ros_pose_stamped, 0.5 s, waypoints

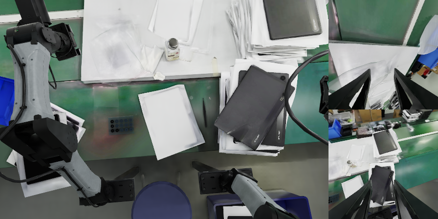R 232 -330 440, 72 -21 -66, -28 -96 0, 46. L 537 293 153, 47 -3 -88, 87 21 46, 50. Camera 145 1 766, 20 -2 -98, -8 -100 0
right_pose: {position: {x: 0.2323, y: -0.3296, z: 0.4399}, orientation: {x: 0.902, y: -0.127, z: 0.409, w: 0.060}}
right_gripper: {position: 0.0460}
left_pose: {position: {x: 0.5367, y: 0.2931, z: 0.1533}, orientation: {x: 0.614, y: 0.751, z: 0.143, w: 0.198}}
left_gripper: {position: 0.0502}

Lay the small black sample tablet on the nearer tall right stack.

right_pose: {position: {x: 0.2325, y: -0.3294, z: 0.4401}, orientation: {x: 0.901, y: -0.126, z: 0.410, w: 0.060}}
right_gripper: {position: 0.0455}
left_pose: {position: {x: 0.5298, y: 0.3008, z: 0.1300}, orientation: {x: 0.607, y: 0.770, z: 0.122, w: 0.153}}
left_gripper: {position: 0.0501}
